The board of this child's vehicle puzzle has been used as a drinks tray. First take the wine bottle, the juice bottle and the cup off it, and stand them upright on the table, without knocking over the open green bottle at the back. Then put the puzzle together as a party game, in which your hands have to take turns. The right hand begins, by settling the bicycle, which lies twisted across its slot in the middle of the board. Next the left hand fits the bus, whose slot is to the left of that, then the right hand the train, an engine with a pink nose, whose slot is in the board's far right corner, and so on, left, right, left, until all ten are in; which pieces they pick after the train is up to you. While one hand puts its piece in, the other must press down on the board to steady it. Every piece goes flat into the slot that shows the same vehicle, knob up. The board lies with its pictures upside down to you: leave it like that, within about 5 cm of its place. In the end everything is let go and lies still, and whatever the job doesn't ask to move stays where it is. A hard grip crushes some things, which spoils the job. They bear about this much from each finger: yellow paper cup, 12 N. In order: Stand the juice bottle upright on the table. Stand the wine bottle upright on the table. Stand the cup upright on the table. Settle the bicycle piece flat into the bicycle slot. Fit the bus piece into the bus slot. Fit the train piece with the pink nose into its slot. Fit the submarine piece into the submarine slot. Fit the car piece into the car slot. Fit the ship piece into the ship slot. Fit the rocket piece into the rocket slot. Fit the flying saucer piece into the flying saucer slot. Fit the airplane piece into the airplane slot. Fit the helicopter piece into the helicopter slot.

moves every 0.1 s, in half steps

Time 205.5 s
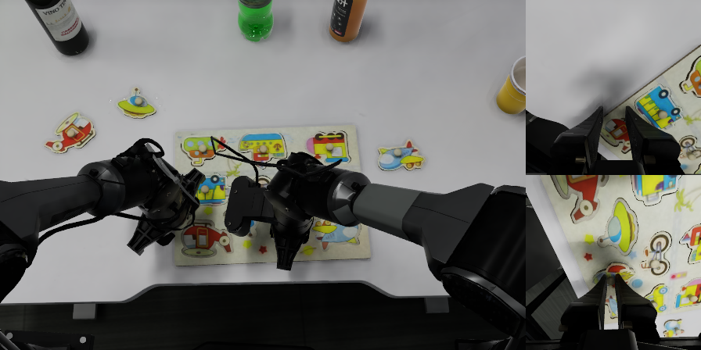C572 R505711300501600499520501598012 L461712305501600499562500579033

L493518490496498505500
L493518490494498506500
R501502502 L493518490493498504500
R503506501499500498490 L493518490495498503500
R505512497498500496490 L493518490496498505500
R509516495497500495490 L494518489494498506500
R507516496 L493518490493498504500
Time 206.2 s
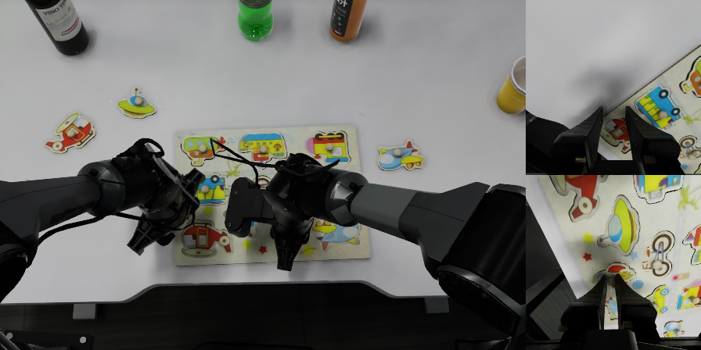C572 R505712300502600499520501598012 L461712305501600499562500579033

R505510497 L493518490495498503500
R504506498 L493518490496498505500
R504506498 L494518489496498505500
R504506498 L493518490493498504500
R503506496 L493518490495498503500
R504506498 L493518490496498505500
R504504498 L493518490494498506500
R504504498 L493518490493498504500
R503504496 L493518490495498503500
R504504498 L493518490496498505500
R504504498 L494518489494498506500
R502502499500500500523 L495508496496498502500
R498500501501500502523 L496500502500500500500
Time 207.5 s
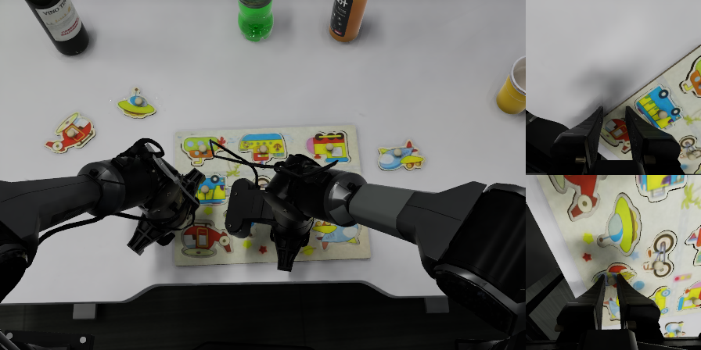C572 R505713300503600499519501598017 L461712305501600499562500579033

R500484500500500500517 L497484499
R500468500 L501470497
R501444502 L501448497
R499424503 L500430500
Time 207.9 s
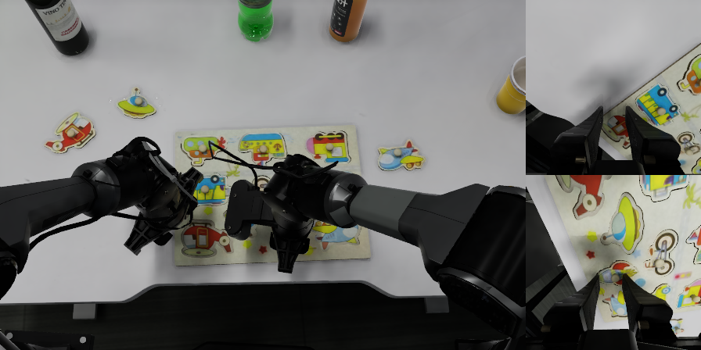C572 R505710299504600498519501598033 L461708304500600499562501579033

R508432514502512504500 L505442522500492500500
R519454522503520505500 L508460544499486498500
R548470538503544505500 L505472586501470497500
R572478550503562505500 L499478616499458498500
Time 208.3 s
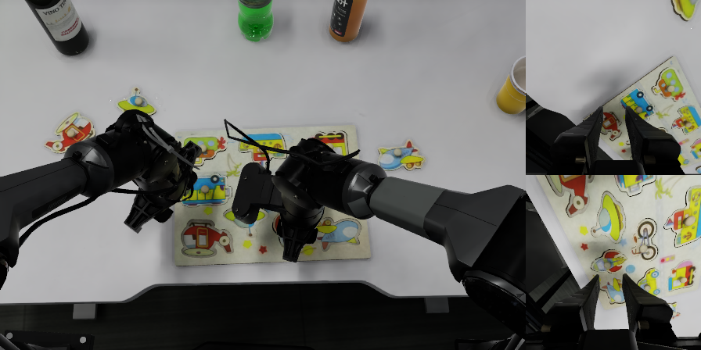C572 R510705302503600498532501595033 L461702314501600500555500583033

R596480555503580505500 L486482637499450498500
R608480557504588507500 L475484643499446498500
R607486551507588508500 L458486641499444498500
R603492544507586508500 L446488636498444496500
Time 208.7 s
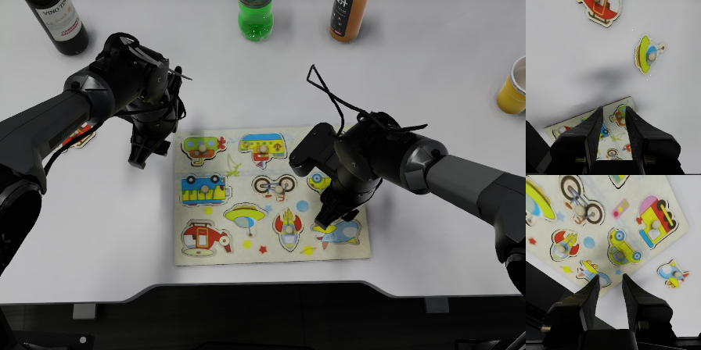C572 R529704310502600497571501570033 L456701338501600501530498595033

R571514530507564508500 L432494627498446496500
R543530520507542505500 L424500621498448496500
R516532512507520505500 L444530585498460496500
R505528509505510504500 L466556550498474496500
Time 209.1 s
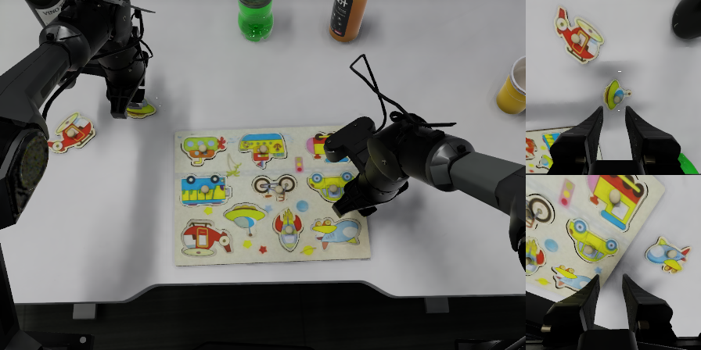C572 R536709311500600499585500552033 L444703356501600502507498600033

R500512509 L488560520498486496500
R500500509 L504548512500492496500
R499492507 L507522510503494496500
R499492507 L507506505503496496500
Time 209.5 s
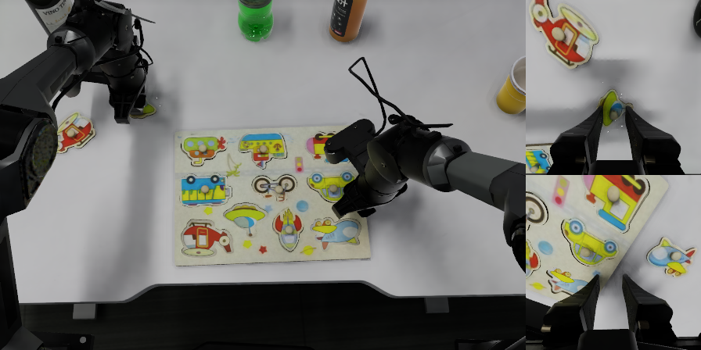C572 R536712312500600500586501552033 L442712358501600500503500600033

R501492506 L508498502
R500492504 L507498501
R498492505 L506498499
R497492504 L504498500
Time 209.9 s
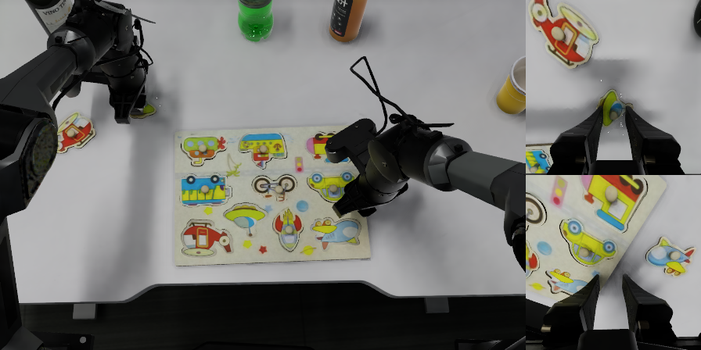C572 R536712312499600500586501551033 L442713358501600500502500600033

R497492504 L504498500
R497494504 L504498500
L504498500
hold
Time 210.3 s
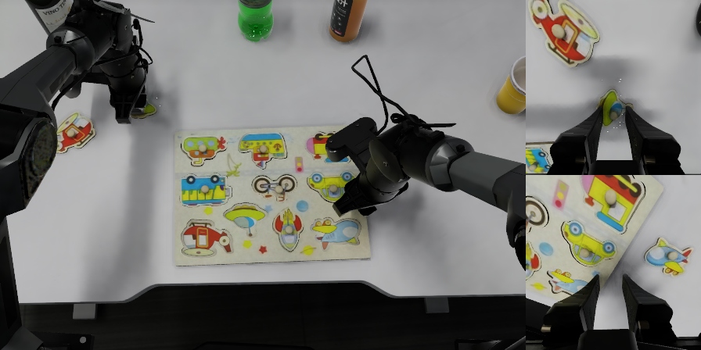C572 R536711312499600500586501551033 L442713358502600500501500600033

hold
hold
hold
R501504497499500498500 L500498500500500500467
R502510495496500497500 L500498500500500500467
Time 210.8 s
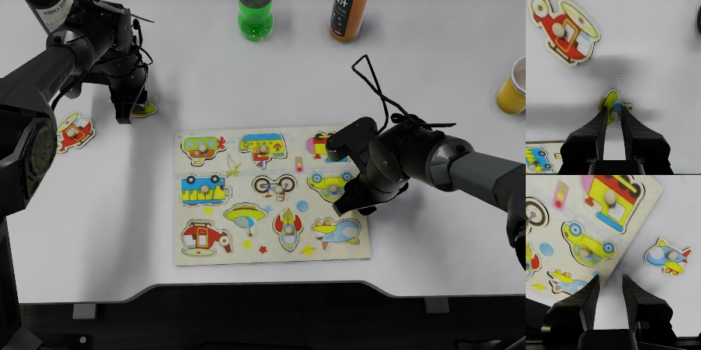C572 R536711312499600501586501550033 L443713358502600501500499600016

R503514494495500496500 L500484500498502501481
R502518492494498497500 L497468499498502501489
R504526486490498494500 L498446501500502500489
R507532483489498492500 L499426503501502502489
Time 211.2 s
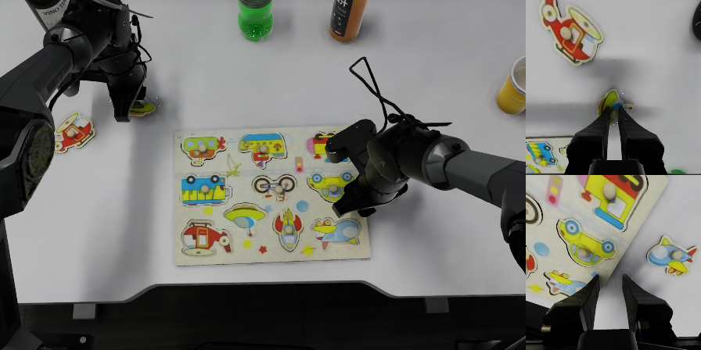C572 R537713312500600499587501550033 L443710357502600500500500600012

R506526485490498494500 L514440497503520501490
R507522487493498495500 L527462487501538502490
R507522487494498497500 L555480471501576502490
R506522485494498497500 L575488453500604504490
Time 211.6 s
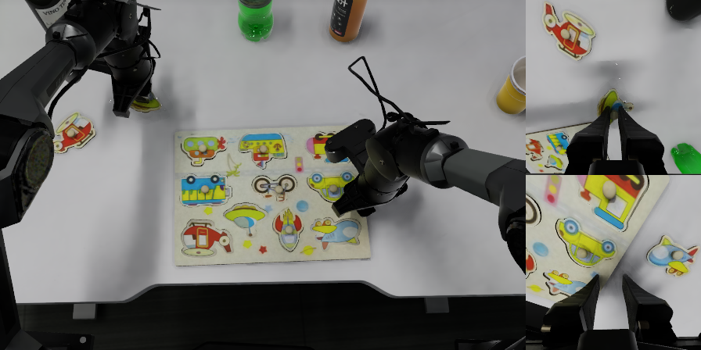C572 R537713312501600498587501550034 L449703355502600500524499597012

R506522485494498497500 L586490440500624504490
R504522486494498497500 L589490438502634504490
R507522487494498497500 L586490436504636503490
R507522487494498497500 L583488435505636502490
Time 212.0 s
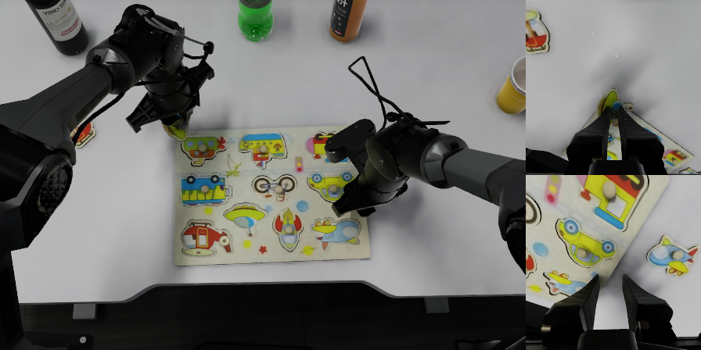C572 R537713312501600498587501550034 L465703343502600497582500557012

R505522488494498497500 L577488431505636502490
R507522487494498497500 L573488429505638502490
R507522487494498497500 L567490425505638502490
R507522487494498497500 L563490423508638502490
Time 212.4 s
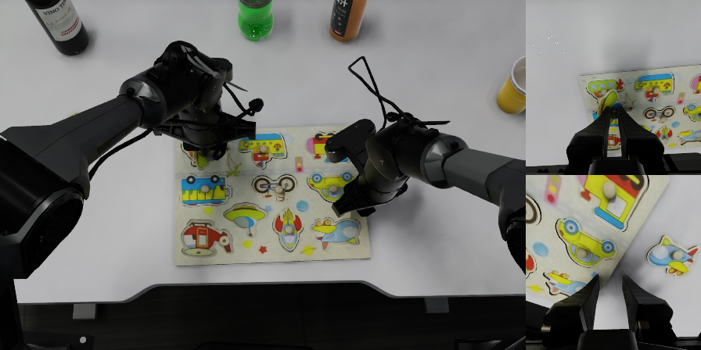C572 R537713312501600498587501550034 L476702331501600496600499495012

R507522487494498497500 L557492421508638502490
R507522487494498497500 L552492420507638501490
R507522487494498497500 L548492420507636501490
R507522487494498497500 L542492418507634501490
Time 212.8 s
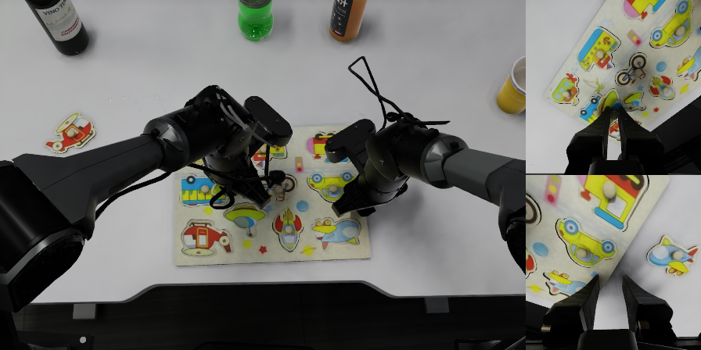C572 R537713312501600498587501550034 L486701313499600498562498422012

R507522487494498497500 L533516435507610501490
R507522487494498497500 L524542453507586501490
R507522487494498497500 L514552479504550500490
R507522487494498497500 L508554493503526501490
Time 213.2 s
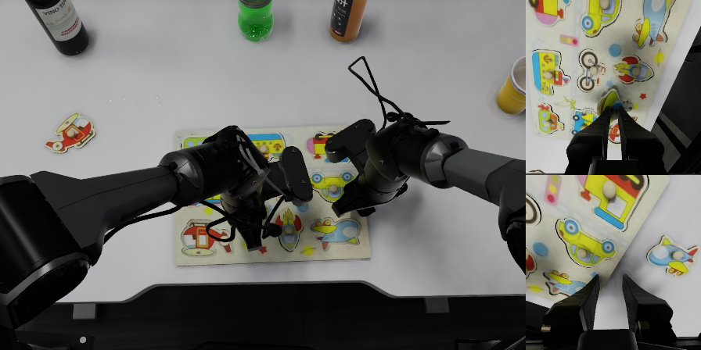C572 R537713312501600498587501550034 L490707304500600500523500403012

R507522487494498497500 L503536501503512501490
R507522487494498497500 L501518502503506501490
R507522487494498497500 L500506504
R507522487494498497500 L500504504
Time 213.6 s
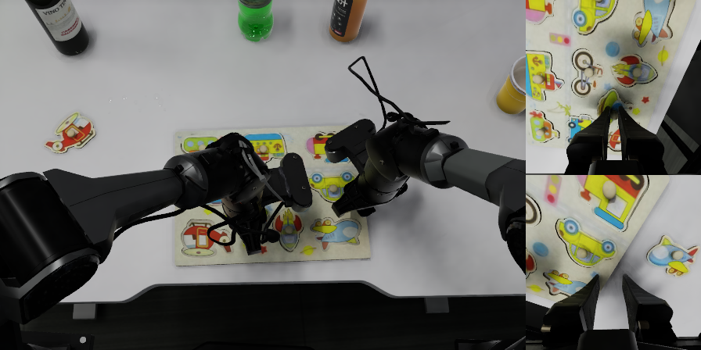C572 R537713312501600498587501550034 L490710304500600500522500402012

R507522487494498497500 L499504503
R507522487494498497500 L499504503
R507522487494498497500 L499504503
R507522487494498497500
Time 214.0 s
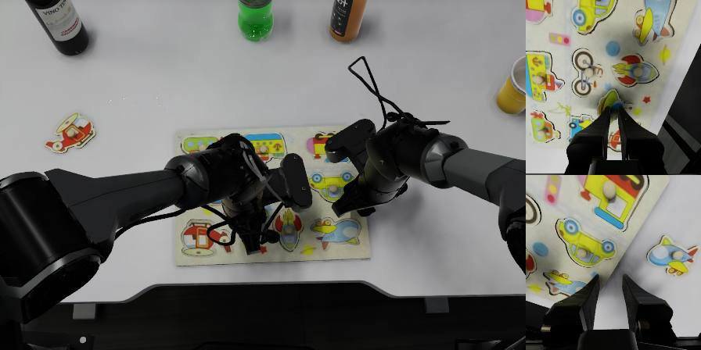C572 R537713312501600498587501550034 L490710304500600500521500402012

R507522487494498497500
R507522487494498497500
R507522487494498497500
R507522487494498497500
R507522487494498497500 L499502498
R507522487494498497500 L496506497498500501490
R507522487494498497500 L494510497497500504490
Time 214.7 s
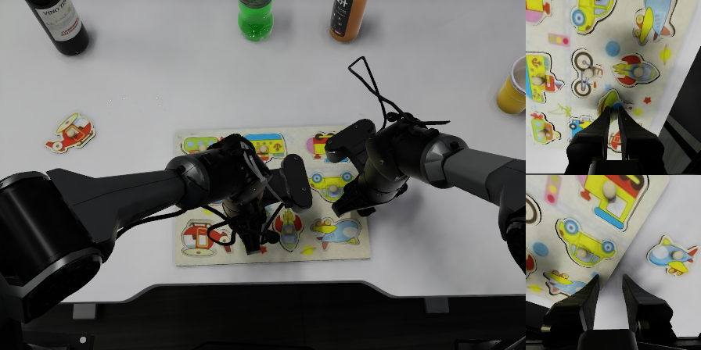C572 R537713312501600498587501550034 L490710304500600501520501402012

R507522487494498497500 L492516493496500505490
R507522487494498497500 L493514495496498505490
R507522487494498497500 L494508497
R507522487494498497500 L496502497
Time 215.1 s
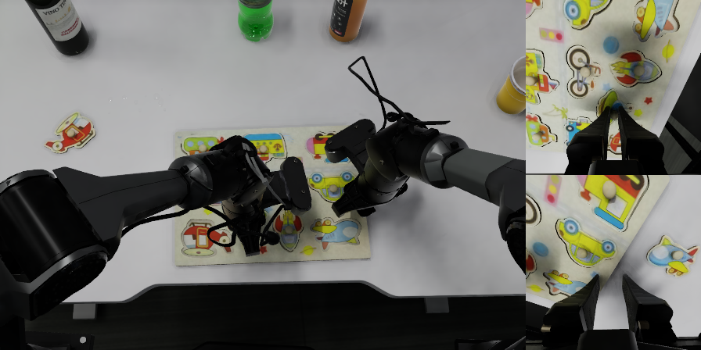C572 R537713312501600498587501550034 L489712304498600499520500402012

R507522487494498497500 L496504497
R507522487494498497500 L496504497
R507522487494498497500 L496504497
R507522487494498497500 L497502499
R507522487494498497500
R507522487494498497500
R507522487494498497500
R507522487494498497500
R507522487494498497500
R503510494496500497500 L498500501500500500523
R500500500500502500500 L500498500500498500523
R499486498 L499484498500500500517
R498470496497498499500 L499468498
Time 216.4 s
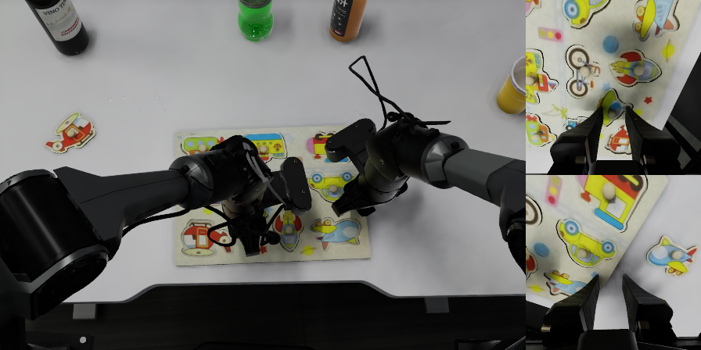C572 R536712312500600498587501550034 L489712304497600499520499402033

R498450496 L499446498
R499436494 L503424501
R506454506497514499500 L493432513504488495500
R513474520497530499500 L478452519503478494500
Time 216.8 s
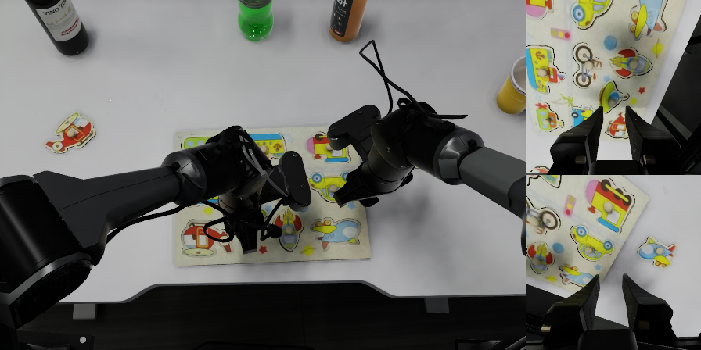C572 R537703314500600499589501547034 L487705304496600498521499402033

R531490549497568499500 L441470530505450493500
R545494571498596501500 L407478539505426493500
R563502582496616500500 L388484538507410492500
R571506585496624500500 L386488537509404491500
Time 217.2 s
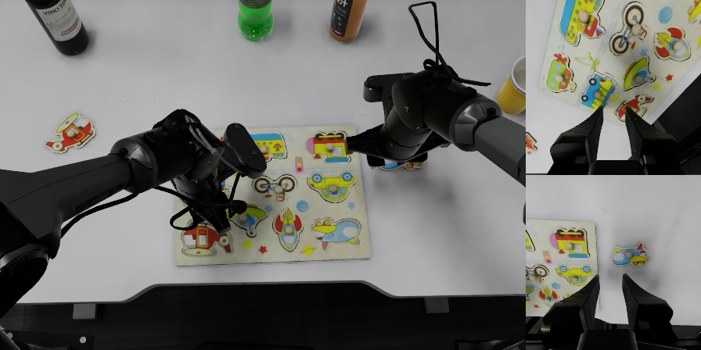C572 R543701324499600500600501505034 L474703308496600497551500414033

R556538561494592501500 L413510524509424491500
R537570535496560500500 L443532517509444491500
R515576510496526500500 L476536511509470491500
R504564503498510501500 L496530509508486493500
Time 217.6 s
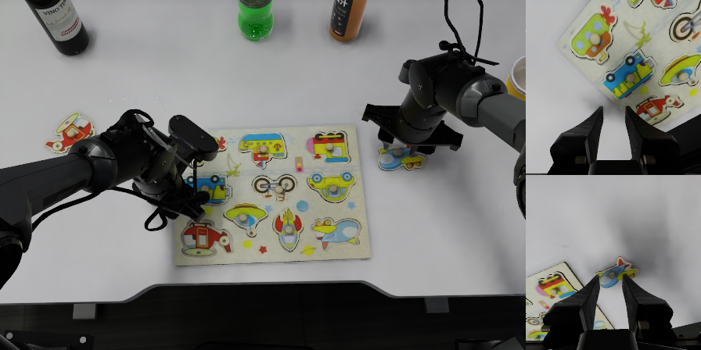C572 R550709332499600499592501462034 L461709311498600500578501437033

R501540497 L504516507506494494500
R500524496 L506504506504496495500
R499514494 L505498504504496495500
R501512493 L505496504
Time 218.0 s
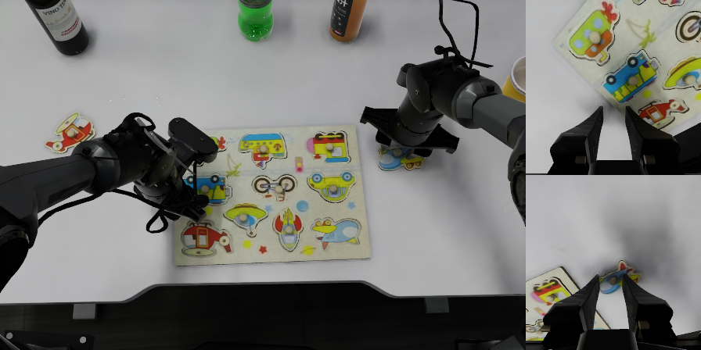C572 R550712333499600499592501461034 L461711311499600500578501438033

R501512493 L505494504
R500512491 L504494503
R501510493 L504494503
R500506496 L504494503
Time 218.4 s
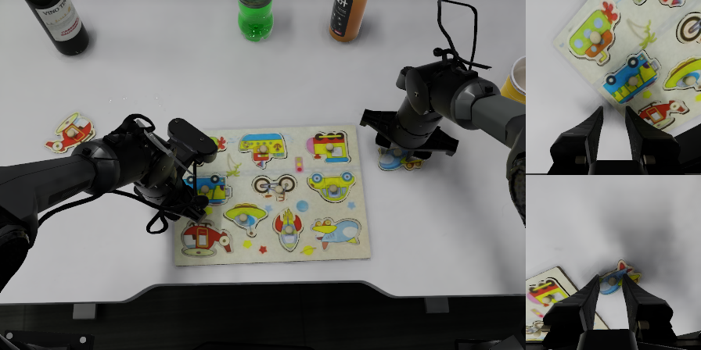C572 R550713332499600498592501461034 L461711311500600501579501439033

L504494503
L502494504
L501496502
hold
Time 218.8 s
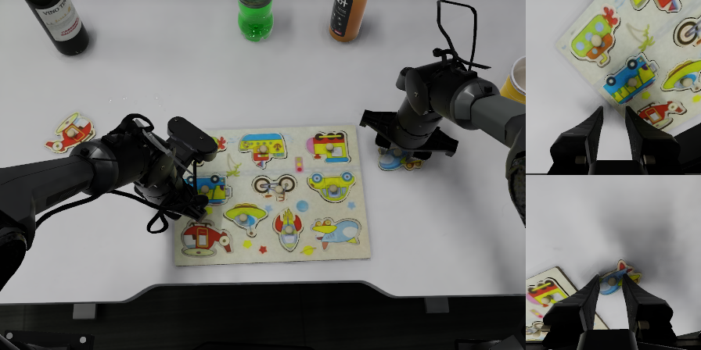C572 R550713332499600498592501461034 L462710312501600502579501439033

hold
hold
R500500500500500500466 L500506496496502502500
R500500500500500500466 L500512491
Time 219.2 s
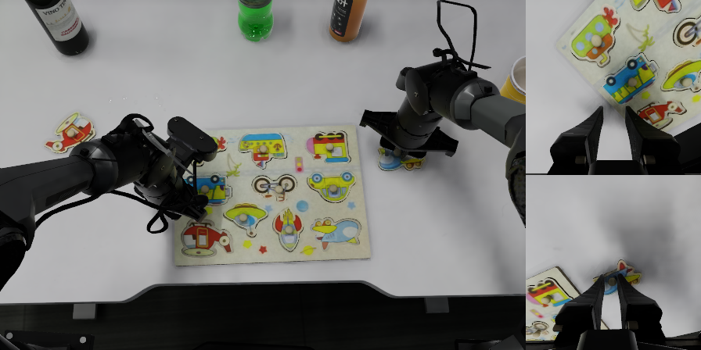C572 R550713332499600498592501461015 L462710312501600502579500439033

R499484498500500500482 L497514490496502505500
R499468498500500500489 L495518491494502506500
R497446499500500500489 L493526488490502507500
R497428499500500500489 L491532484489502508500
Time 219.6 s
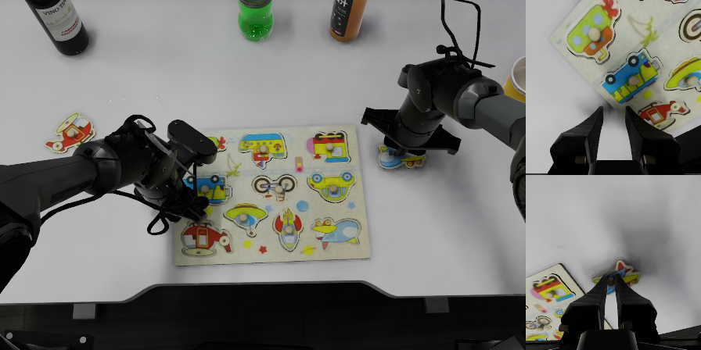C572 R550709332499600498592500461012 L461712311499600500580500440033

R489440497501480502490 L493526488492502507500
R481460490500460500490 L494520489494502506500
R464478476502422499490 L494520489494502506500
R451482465502396499490 L494520489494502506500
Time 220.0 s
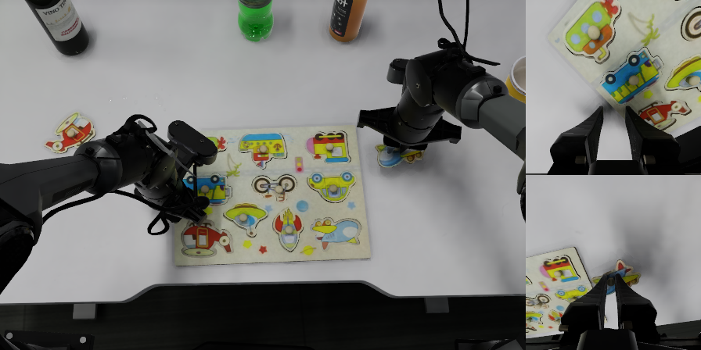C572 R547704330499600498599501486012 L461712311499600499580500440033

R448484455504374498490 L494520489494502506500
R448486451504366498490 L494520489494502506500
R450486450504362498490 L494520489494502506500
R451486451504362500490 L494520489494502506500
